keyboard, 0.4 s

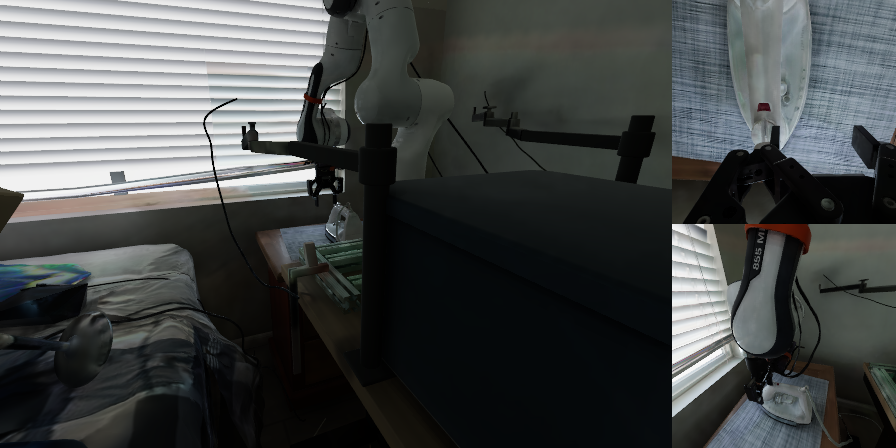R -39 332 1255, 0 100 -2, -91 0 -41, 69. Camera 468, 0 31 95, 100 0 0

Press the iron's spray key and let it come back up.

-
